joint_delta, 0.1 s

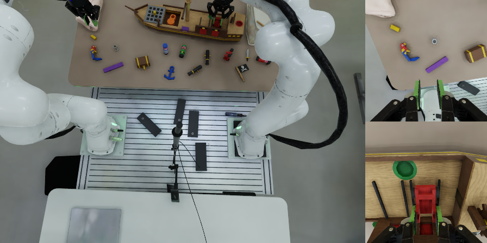R joints 24 18 -7 -101 7 108 26, 550 -200 92, -17 2 -98, -16 -99 1, 32. L joints -6 -30 2 -133 1 102 5, 388 380 252, 0 0 -100, -17 -99 0, 30. Camera -240 -26 1003, 25 0 -97, 3 -100 1

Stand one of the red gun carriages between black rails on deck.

R499499501494500509501468 L500500500500500500500499
